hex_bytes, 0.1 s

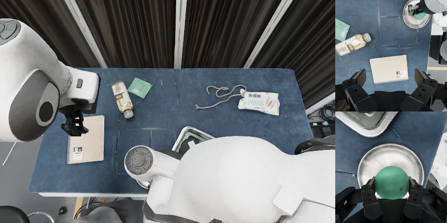R -77 816 72, 0 100 1, 18 1 -98, 51. L -241 541 204, 0 100 0, -2 0 -100, 85. Camera 857, -1 93 37, 100 1 0

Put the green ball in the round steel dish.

8077FD79080980680B000800800800800800800003
